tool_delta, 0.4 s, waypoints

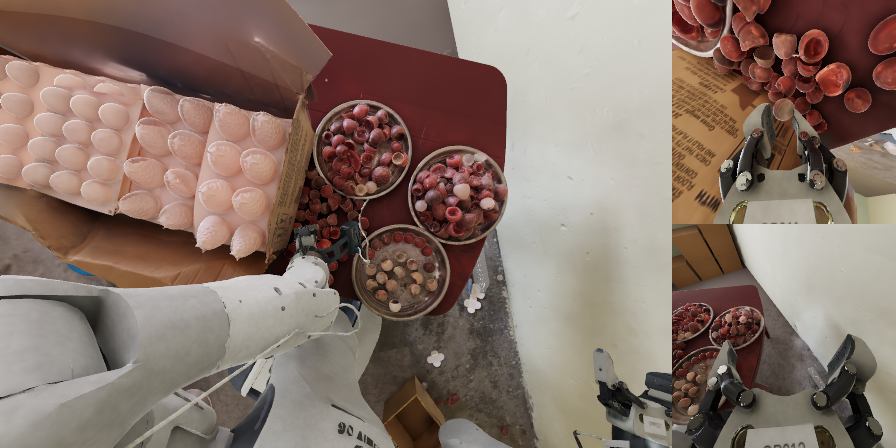R 501 407 -237, 28 29 91, 95 2 -30, 126. L -69 627 -46, -9 92 38, 18 39 -90, 24. Camera 704, 0 100 -4, 100 0 0

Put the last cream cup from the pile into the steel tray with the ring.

L583576459484519548494
